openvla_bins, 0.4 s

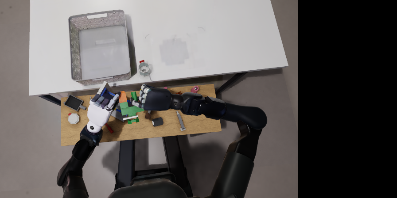R -54 -1 771, -79 15 60, -59 12 -80, 17, tips -54 93 159, -59 132 171, -48 91 112, -66 101 104, -85 106 97. L -105 -12 764, 60 -77 22, 9 -20 -97, 36, tips -5 92 163, -6 152 170, 13 109 112, 26 107 111, 47 108 113. Camera 1061, -1 -22 -97

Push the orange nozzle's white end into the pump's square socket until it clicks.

128 128 128 128 129 129 0 128 128 128 128 128 128 128 128 128 128 128 128 128 128 128 118 122 128 128 128 128 119 128 128 128 128 128 128 128 128 128 128 128 128 128 128 128
